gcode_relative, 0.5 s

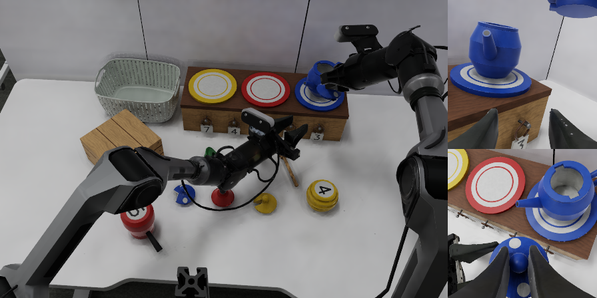R 487 -228 245, 49 40 -77, 41 -89 -19, 14. L 467 -165 121, 70 -72 -3, -70 -69 18, 38. Camera -205 -59 891, 61 5 -79, 9 -100 0

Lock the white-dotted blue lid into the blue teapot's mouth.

T1 G91 G1 X46.8 Y-16.5 Z-17.4 A-3.9 B-7.0 C6.5 S0.0
T2 G91 G1 X38.5 Y10.0 Z41.1 A3.6 B-6.6 C-0.7 S36.5
